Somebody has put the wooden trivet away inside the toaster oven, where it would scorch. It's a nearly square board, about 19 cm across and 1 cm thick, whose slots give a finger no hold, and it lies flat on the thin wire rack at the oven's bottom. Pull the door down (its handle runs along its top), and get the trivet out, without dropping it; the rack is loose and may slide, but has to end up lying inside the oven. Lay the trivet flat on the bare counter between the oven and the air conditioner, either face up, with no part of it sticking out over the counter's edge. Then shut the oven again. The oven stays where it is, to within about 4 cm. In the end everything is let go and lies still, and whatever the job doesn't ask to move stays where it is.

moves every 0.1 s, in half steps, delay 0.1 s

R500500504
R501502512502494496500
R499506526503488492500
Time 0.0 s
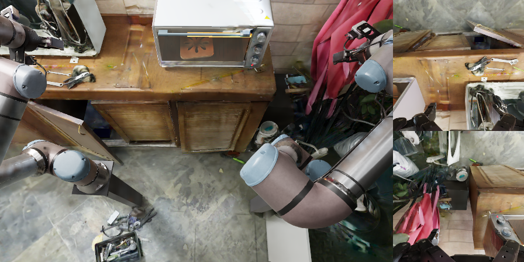C567 R636681394502589546400501502088 L367675406502585552400499505087

R497510544505478487500
R493514564508470481500
R485518583511460475500
R475524600513452471500
R461528617516446467500
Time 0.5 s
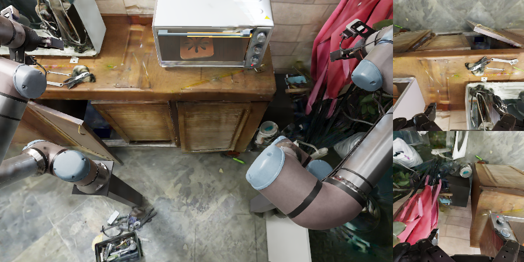C567 R635682401502587549401508490088 L367675406502585552400499505087

R444532629518440464500
R423536637522434460500
R403540641525430456500
R379542640527428455500
R357544636531426455500
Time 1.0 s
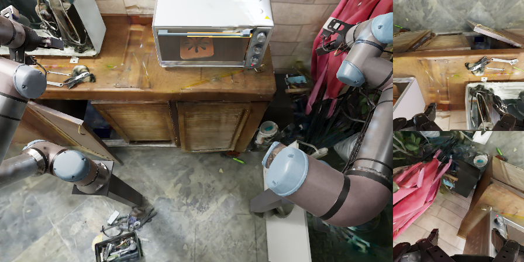C567 R626687421502581559412529462088 L367675406502585552400499505087

R334546627533424453500
R315548613535424455500
R297548595537426456500
R285548576539428458500
R279546555540430460500
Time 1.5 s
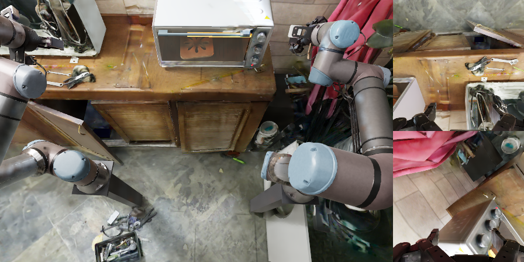C567 R602693440494570571442556440088 L367675406502585552400499505087

R277544535540434462500
R279542513540438466500
R289538496540442468500
R301536481537446472500
R320532471535452476500
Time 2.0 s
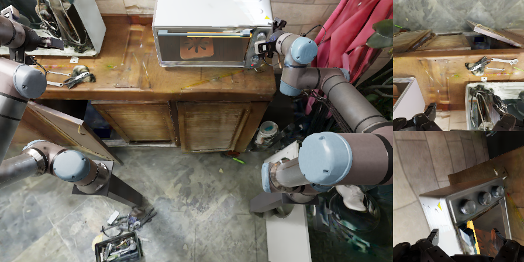C567 R569700445480557580476576440088 L367675406502585552400499505087

R341528463530458479500
R367524462526466485500
R393518465521474488500
R425514472515480492500
R452508483511488495500
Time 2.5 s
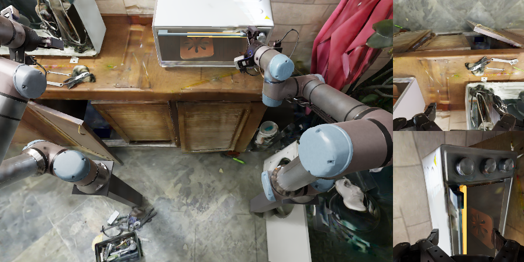C567 R546704440468547583496586450088 L367675406502585552400499505087

R473506489506492497500
R487504495
R492502497
R496502498
hold
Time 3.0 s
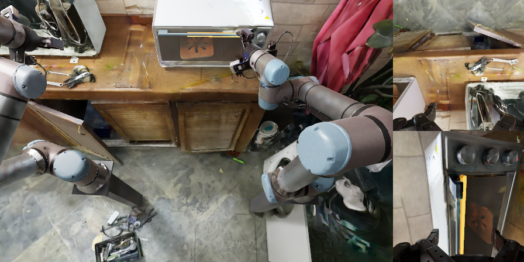C567 R542704439466544583500588453088 L367675406502585552400499505087

hold
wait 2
R497504512506502501479
R495508524514502499479
R492510533520502500479
R492512539524502501490
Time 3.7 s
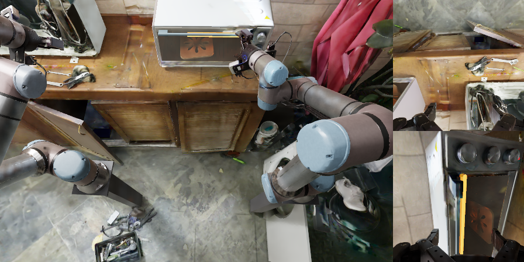C567 R541705439466542584500589455082 L367675406502585552400499505087

R489512543528502499471
R489512545530502499480
R489512545530502499479
R489512545530502499479
R489512545524502501480
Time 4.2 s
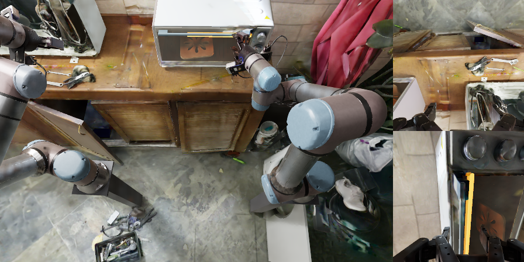C567 R540707446466530589500595468050 L367675406502585552400499505087

R489510545518502500488
R487510545514502501489
R487510545510502501489
R487508543508500501500
R490508539
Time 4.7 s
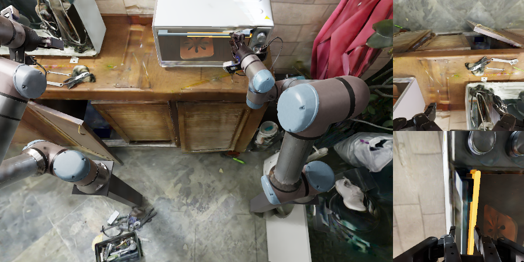C567 R538709452467521592500597477035 L367675406502585552400499505087

R490506533
R491504527
R494502519500500500490
R497500514500500500490
R499500508500500500490
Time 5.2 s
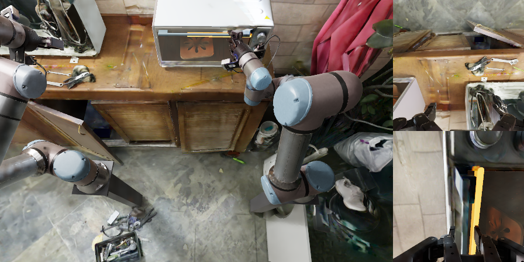C567 R536710457467520592499598479035 L367675406502585552400499505087

R499500506
hold
hold
hold
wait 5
R502500500500502500476
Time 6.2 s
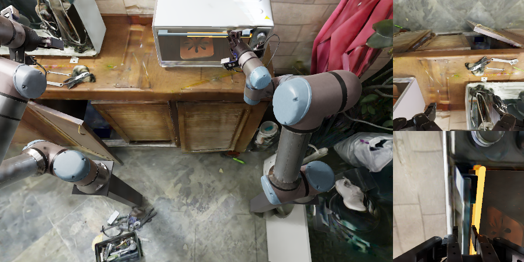C567 R536710458467520592500598479025 L367675406502585552400499505087

R502500500500502500476
R502500500500500500476
hold
R498498498500500500488
R498498496500500500488
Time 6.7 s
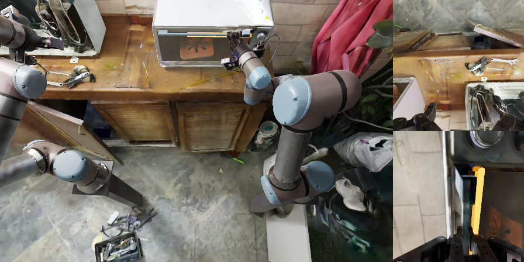C567 R536711458467520592500598479012 L367675406502585552400500505087

R498498496500500500488
R498498496
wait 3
R499498492 L510506505500494496500
R499498486 L517514510501490492500
R499498486 L517514510501490492500
R498500478 L523520512501486490500
R499502470 L527522515499484490500
R498502462 L530526517499480488500
R498504458 L534528518499480488500
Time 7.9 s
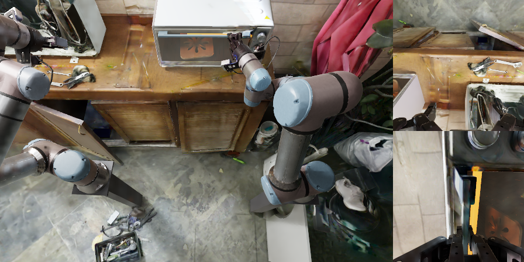C567 R536711455468520592500598479013 L370677407503585553400504498087

R498504466 L527522515501484490500
R498504464 L529524515501484490500
R498506462 L529524515501482488500
R498508458 L530526517499480488500
R499508456 L534528520499478486500
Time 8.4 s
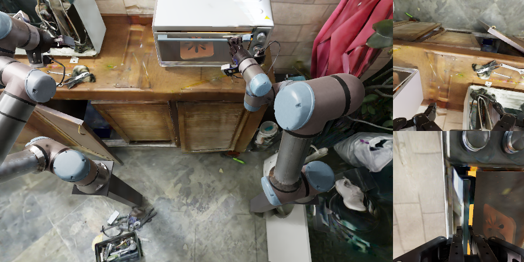C567 R536711450468520592499598479013 L374680410503585553401510489087

R498506464 L527522515499484490500
R498508464 L529524515501482488500
R498510464 L529524515501482488500
R498512460 L532526518501480488500
R498512458 L534528520499480486500
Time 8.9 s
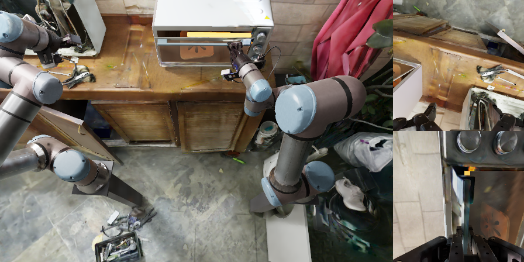C567 R536712444468520592499598479013 L379684412503584553404516479087

R498510466 L527524515499484490500
R498512466 L527524515499484488500
R498514464 L529524515501482488500
R499510470 L523520512501486490500
R498508478500498500514 L527522515501484490500
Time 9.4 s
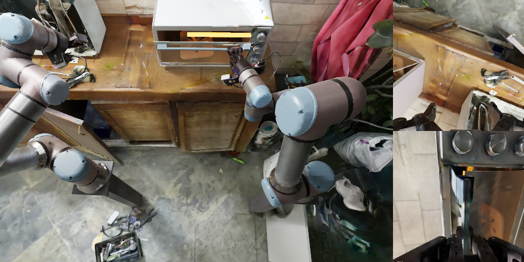C567 R536714439468520593499598479014 L383687414503584554407522470087

R499506486500498500513 L529524515501484490500
R499504492500500500513 L523520512499486492500
R500500484492500499521 L525522515499484490500
R503496474484500500516 L527522515499484490500
R501496474484500500507 L523518512501486492500
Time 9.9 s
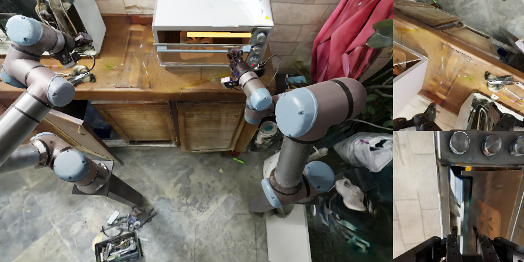C567 R536715437467521592500598478027 L387690416503584554411527463087

R503492470476500501517 L525522513501484490500
R501490470470500501511 L527524515501484488500
R501492476476500501509 L523520512501486490500
R500488482466500500525 L525522513499484490500
R499486488458500502517 L527522515499484490500
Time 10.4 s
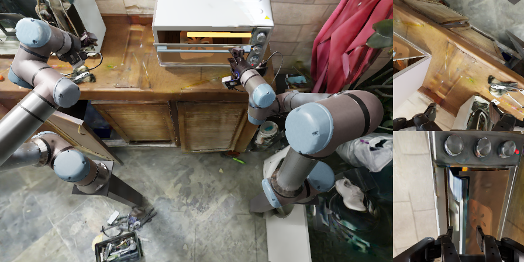C567 R536714433467532589499594466043 L390693418503584555416532456087

R499486494464498500516 L523518512499486492500
R499486506466500500520 L525522513501484490500
R501488514472500501508 L527524515501484490500
R501492514480500500505 L523520512501486492500
R499496524486500501500 L525522513501486490500
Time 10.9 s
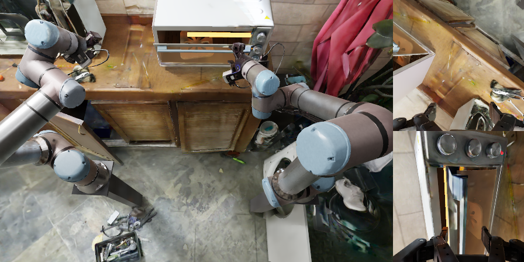C567 R536713432467547582499586449061 L394696420503583555422536450087

R501498530490500501500 L527522515499484488500
R500502538492500501500 L531526515499482488500
R501504544492500501500 L532528518499480486500
R500504538494500499500 L527522515501484490500
R500504538494500499500 L529524515501482488500
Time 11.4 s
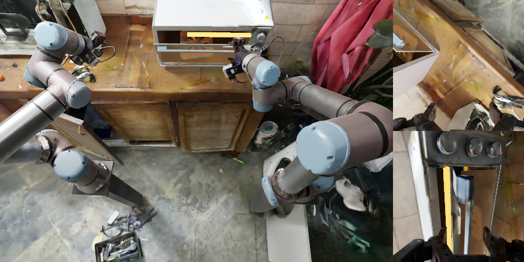C567 R536713437467552579499583445064 L398699423503583556429541443087

R502506540494500499500 L529524515501482488500
R501504532 L525520513501486490500
R502506522 L527522513499484490500
R501508512 L529524515499482490500
R501508506 L523520512499486492500
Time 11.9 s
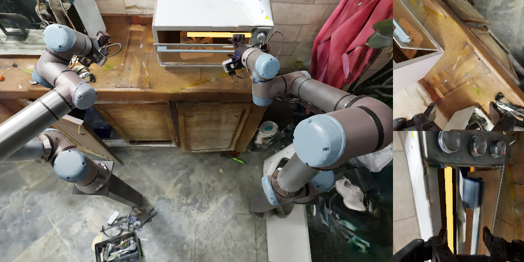C567 R536713442467554577499582442064 L402702425503583556436545438087

R501510492 L525522513501484490500
R500514482 L527522515501484490500
R499516470502500500500 L531526515501482488500
R498518462 L532528518501480486500
R499514468 L527522515499484490500
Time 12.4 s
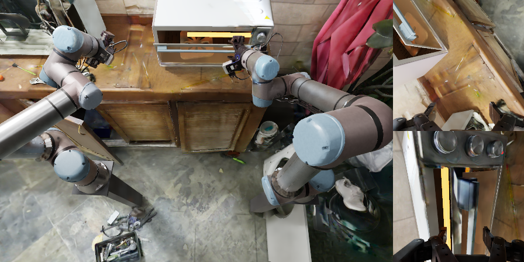C567 R536715440467555577499581442064 L406705427503582557444548432087

R500516466504500500500 L527524515499482488500
R500516466 L529524515499482488500
R498520462506500501500 L531526515501480488500
R498524460 L532528518501480486500
R500520466 L527522515501484490500
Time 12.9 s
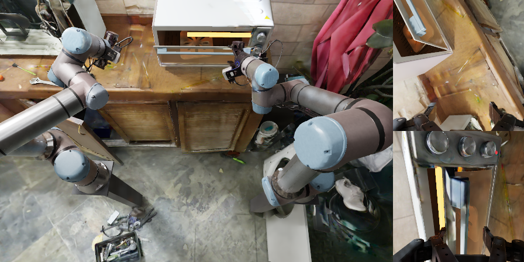C567 R536718435467553578499583444064 L410709429503582557454552428087

R500524466 L529524515501484488500
R500524466504500500500 L529524515499482488500
R500526464 L533526516499480488500
R500528462 L532528518499478486500
R499526470504500498500 L527522515501484490500
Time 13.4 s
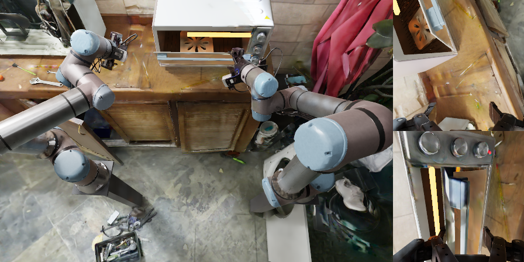C567 R536721430467551580499584446064 L414712432502582557465554424087

R499528470 L529522515501482488500
R499528470 L531522515501482488500
R499530468504498500500 L533526516501480488500
R500532466 L535528516499480486500
R499526472 L527522513499484490500
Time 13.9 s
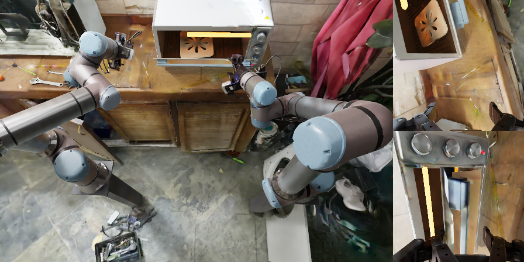C567 R536725425467549581499585447064 L419716434502581558476557421087

R499528472504500500500 L529522513499484490500
R499530472 L531520513501482488500
R499534470 L535520514501480488500
R499536470504500498500 L537522514501480486500
R499530476 L531518511501484488500
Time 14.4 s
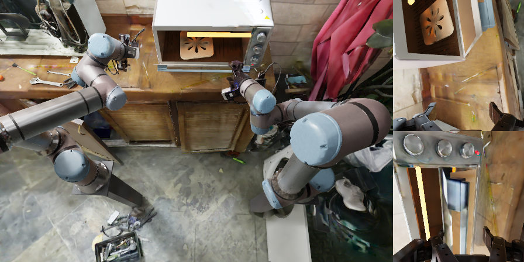C567 R536729421467548581499586449064 L423719436501581558487558419087

R499530476 L533518512501488490500
R499532476 L535518512503490492500
R499536474504500500500 L537518514503492494500
R499538474 L539520514502494496500
R499540474 L541520514502494496500
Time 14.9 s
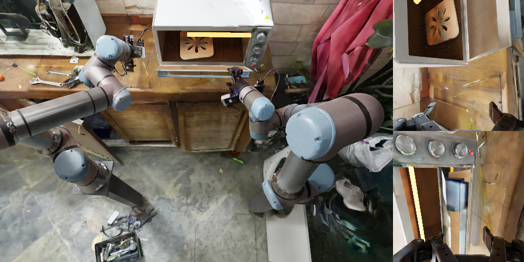C567 R536734417467547582499587450064 L428722438501581559495559419087

R499542474 L543520515502494496500
R500534478 L535516510502496496500
R500534480502500500500 L535516510
R500536480 L537516508504498498500
R500540482504500500500 L539516508
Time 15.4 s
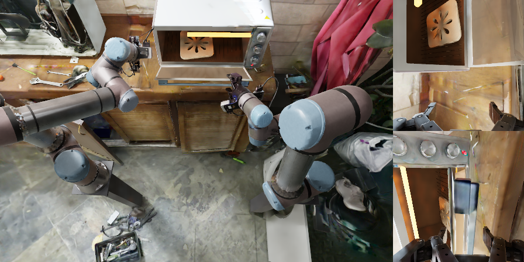C567 R536740413467546583499587451064 L434725440501580560498560420087

R500542480 L543518509
R500544480 L543518511
R498544480 L545518511504500500500
R498546480504500500500 L545518511
R498546480 L545518509504500500500
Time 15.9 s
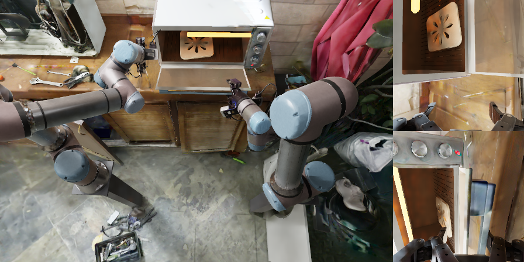C567 R536747410467544583499588453064 L440728441501579561499561421087

R500538484 L537514508
R499538486 L539514508504500498500
R499540490502500498500 L539514508
R499542490 L541516508
R499546490504500498500 L543516509504500500500
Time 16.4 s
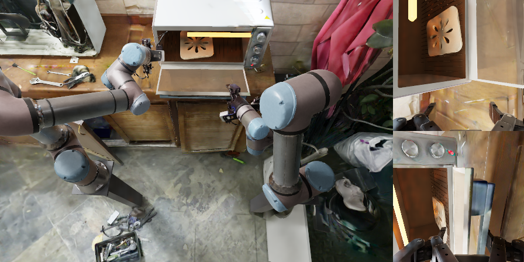C567 R536752408467543584499589454064 L446730442501578562499562422087

R499546490 L546518507
R499548490 L548518507504500500500
R499548492 L548518507
R499548492504498500500 L547518509504500498500
R501538494 L539514508
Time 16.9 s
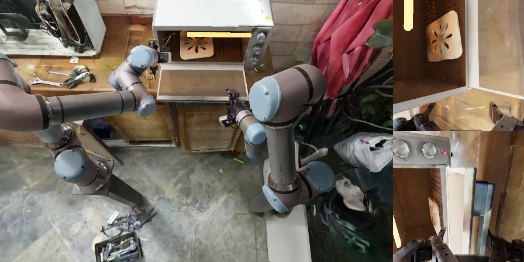C567 R536760407468542585499589455064 L453733443501577564499564423087

R501538494 L539514508504500498500
R498540496 L539514508
R500542496 L542516506504500500500
R500546498502500500500 L544516507
R500536498 L536514506
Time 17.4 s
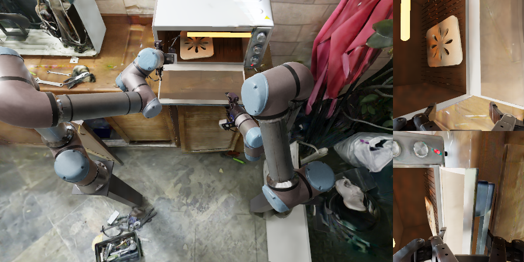C567 R536766406467541585499590456064 L458735444501576565499565424087

R498534498 L536514506504500500500
R498532496 L538514506
R498526496 L532510505
R498518498 L532510505
R500512498 L532510505504500498500
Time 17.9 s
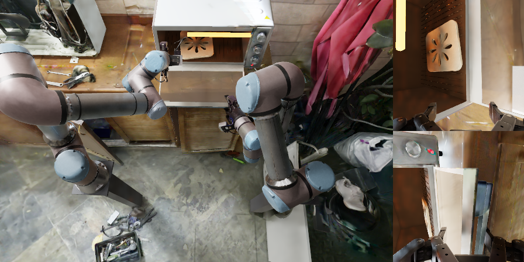C567 R536771405467540585499590457064 L463737445501575566499566425087

R500506500 L532512505
L532512505
L530512505
L528510505
L526510505
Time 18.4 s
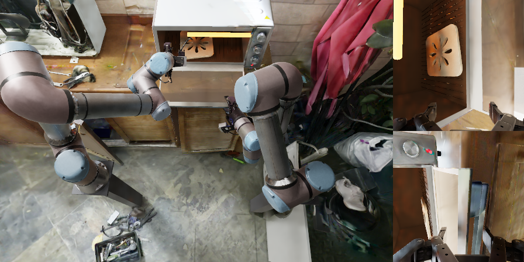C567 R536772405467540585499590457064 L467739446501574567499567426087

L524508505502500500500
L522508504
L520508504
L518506504
L518506504
